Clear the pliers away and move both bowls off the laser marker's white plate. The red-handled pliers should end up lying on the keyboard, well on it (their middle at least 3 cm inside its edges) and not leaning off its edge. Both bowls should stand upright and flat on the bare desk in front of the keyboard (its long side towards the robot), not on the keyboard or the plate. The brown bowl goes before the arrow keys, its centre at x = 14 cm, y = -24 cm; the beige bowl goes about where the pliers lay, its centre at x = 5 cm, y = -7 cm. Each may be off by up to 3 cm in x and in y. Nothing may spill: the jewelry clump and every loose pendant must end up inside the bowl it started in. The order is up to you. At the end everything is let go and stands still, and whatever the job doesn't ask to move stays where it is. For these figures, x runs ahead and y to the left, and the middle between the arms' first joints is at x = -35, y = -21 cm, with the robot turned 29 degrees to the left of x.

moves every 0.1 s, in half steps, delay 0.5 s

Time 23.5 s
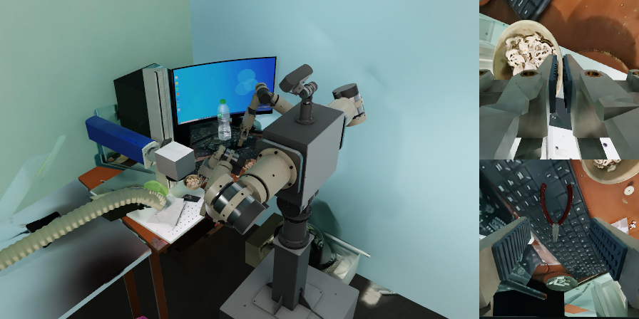C534 R501790713467594499503500400052e576755706 L461804648473583548585544472005e473762551

L568502503500542500496
L554508503500534500496
L542514503502528500496e518510499
L526526502502518500496e527516494
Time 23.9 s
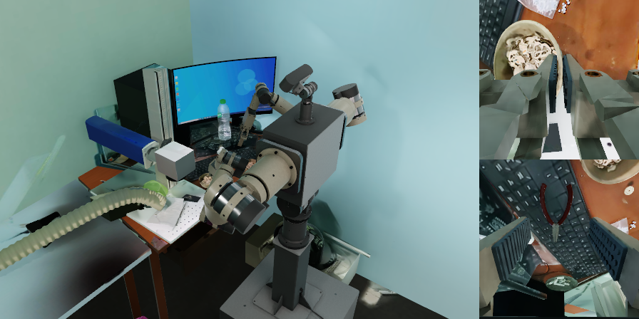C534 R501790713467594499503500400052e576755706 L478805649493584554569544442005e473765549

L516536503500508500496
L506526501
L498516500
L498506500500500500514e523510498
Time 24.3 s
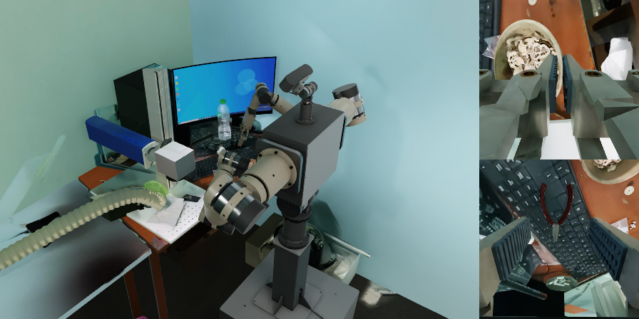C534 R501790713467594499503500400052e576755706 L491807649508584554550544425005e473766548

L498500500500500500508e526508500
L502500502500500498516
L500500502500500500510
L498498502500498500507
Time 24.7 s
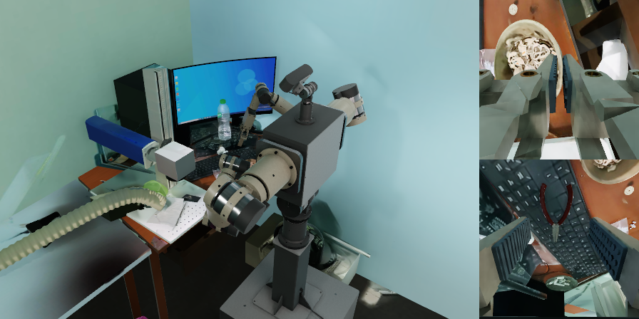C534 R501790713467594499503500400052e576755706 L493813649510584554547544423005e477768547

hold
hold
hold
L499492494
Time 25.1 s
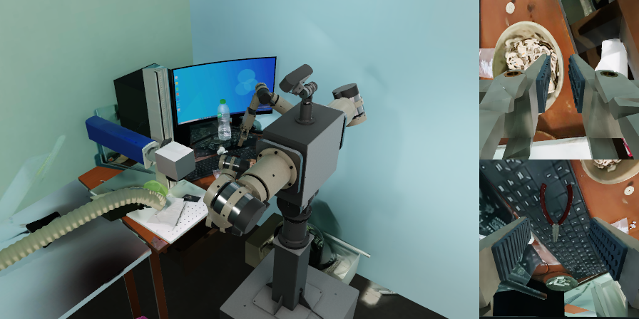C534 R501790713467594499503500400052e576755706 L493813649511584554547543423022e479769547

L498484489
L495468479500500500513
L493450468500500500513
L495450471502500500527
L494454473502500500521
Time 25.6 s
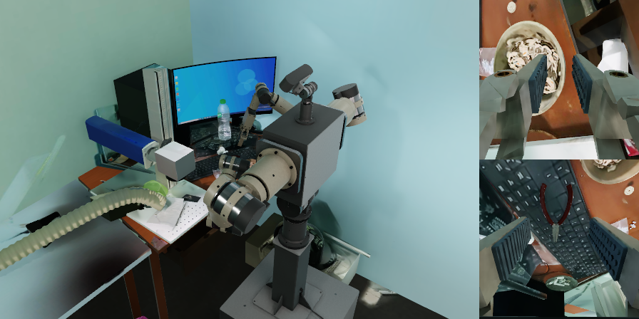C534 R501790713467594499503500400052e576755706 L493812649510584554548543423022e479769547

L495470481500500500518
L497482491500500500508
L499490496
hold
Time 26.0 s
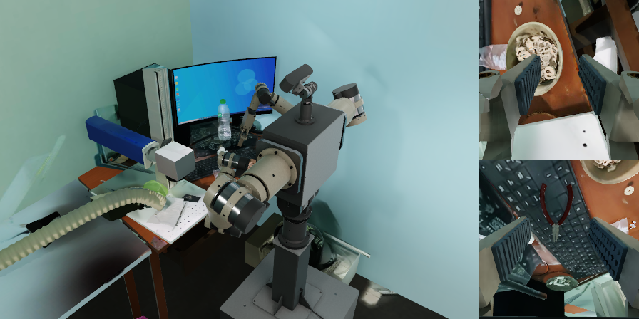C534 R501790713467594499503500400052e576755706 L492803643510584554547544423042e477769546

hold
hold
hold
hold
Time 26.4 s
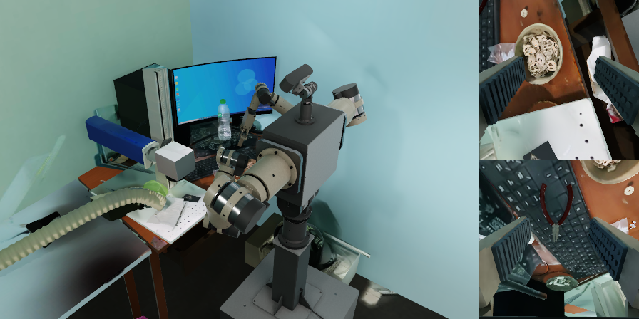C534 R501790713467594499503500400052e576755706 L491798640510584554547544423060e476769545

hold
hold
hold
hold
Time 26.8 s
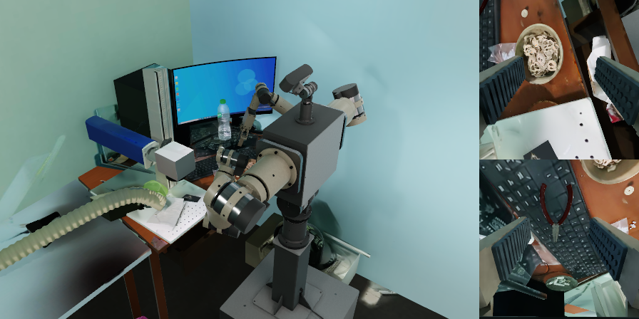C534 R501790713467594499503500400052e576755706 L491798640510584554547544423060e476769546

hold
hold
hold
hold
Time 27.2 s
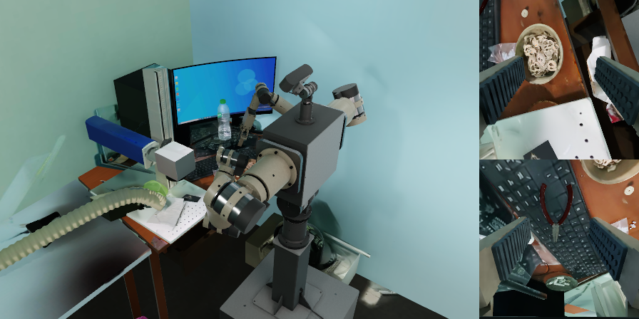C534 R501790713467594499503500400052e576755706 L491798640510584554547544423060e476769546

done
